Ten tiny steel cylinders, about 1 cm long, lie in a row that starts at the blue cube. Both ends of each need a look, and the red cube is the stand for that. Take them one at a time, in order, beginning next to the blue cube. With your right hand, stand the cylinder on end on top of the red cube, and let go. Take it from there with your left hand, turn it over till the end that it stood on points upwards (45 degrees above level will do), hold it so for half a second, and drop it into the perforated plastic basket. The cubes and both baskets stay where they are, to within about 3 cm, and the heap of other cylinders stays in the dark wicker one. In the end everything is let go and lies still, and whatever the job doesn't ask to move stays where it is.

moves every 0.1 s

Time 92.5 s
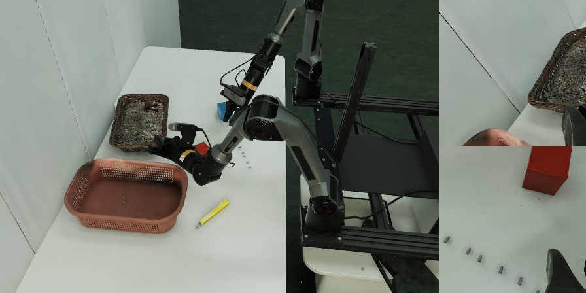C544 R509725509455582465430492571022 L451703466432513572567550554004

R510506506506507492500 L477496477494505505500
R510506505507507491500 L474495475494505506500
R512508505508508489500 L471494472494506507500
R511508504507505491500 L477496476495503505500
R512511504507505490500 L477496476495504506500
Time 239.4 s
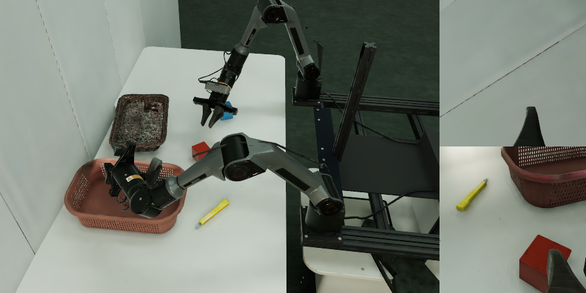C544 R489719499463540416409501541021 L424696442445509583470591470059

L500502500541496438500
L500503500541496438500
L501504500541496438500
L501504500541496438500
L513503491526492451500
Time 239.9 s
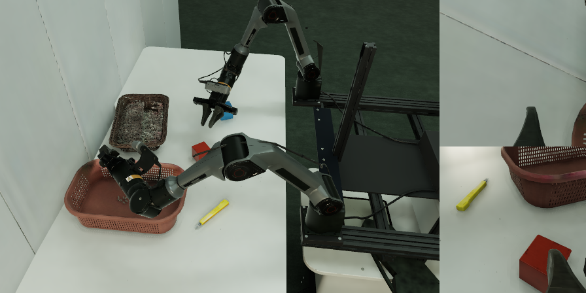C544 R489719499463540416409501541021 L424696442444509582550583525059

L524502482511490464500
L532500475499488475500
L534499472495488480500
L527501477495490485500
L524503480496491487500
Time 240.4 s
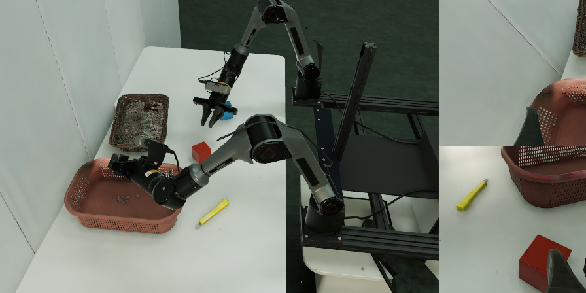C544 R489719499463540416409501541021 L436693433436527573568564536059

L522504482496492489500
L521505484496493490500
L516504487497495492500
L514504490498495493500
L512505491498496494500
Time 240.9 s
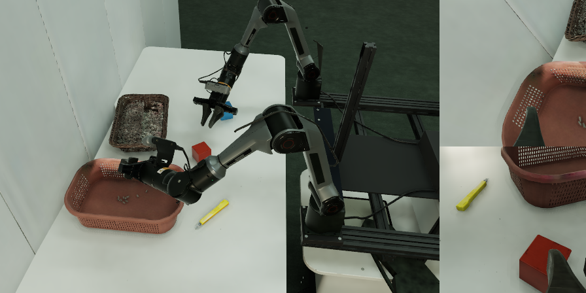C544 R489719499463540416409501541021 L443692428433536565570560539059

L511505492498496495500
L510505492498497495500
L509505492499497495500
L507505494499498496500
L507505495499498496500
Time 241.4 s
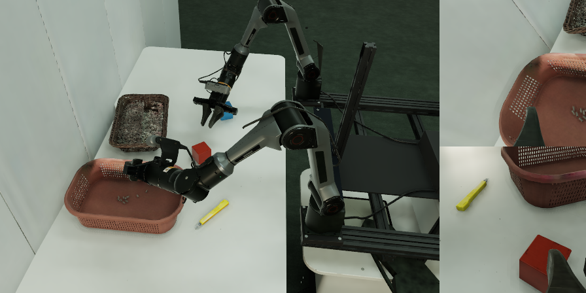C544 R489719499463540416409501541021 L446692425432539562570558541060

L508505494499498496500
L507505495499498497500
L505505496500499497500
L503505498
L502504499
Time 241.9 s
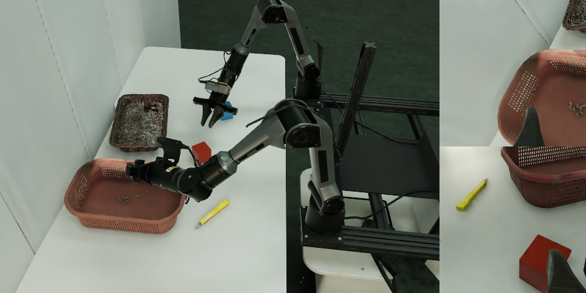C544 R489719499463540416409501541021 L447692424431541560571557541060

L502505499
L502504499
L502504499
L502504499
L502504499
L502504499
L502504499
L502504499
L502504499
L502504499
L502503499
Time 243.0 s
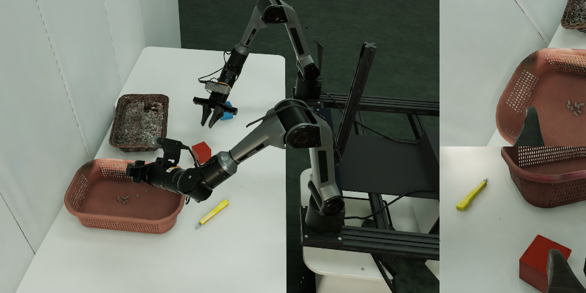C544 R489719499463540416409501541021 L447692424432542560571557542060

L501502500
L501502500
hold
hold
hold
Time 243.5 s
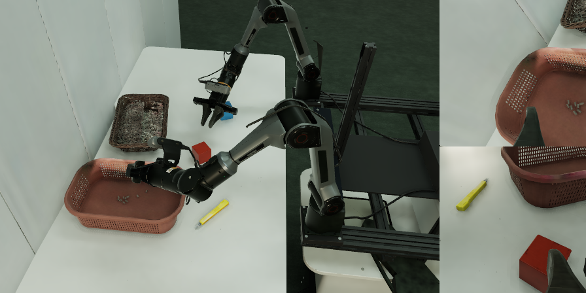C544 R489719499463540416409501541021 L447692424432542560571556542060

hold
hold
hold
hold
hold
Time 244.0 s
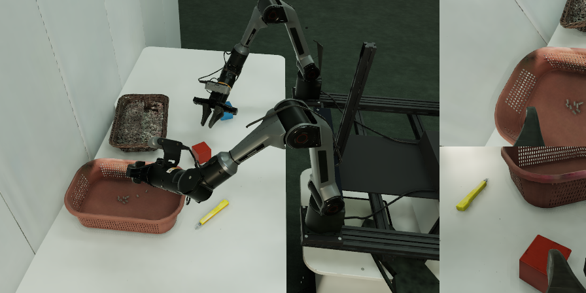C544 R489719499463540416409501541021 L448693424432542560571556542060

hold
hold
hold
hold
hold
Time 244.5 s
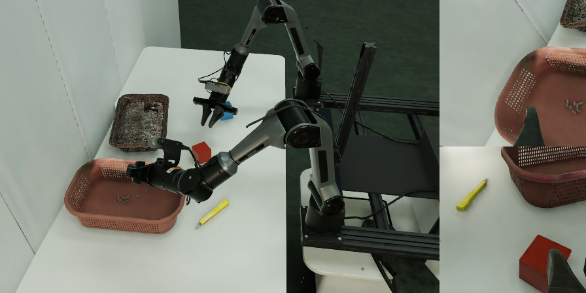C544 R489719499463540416409501541021 L448693424432542560571556542060

done
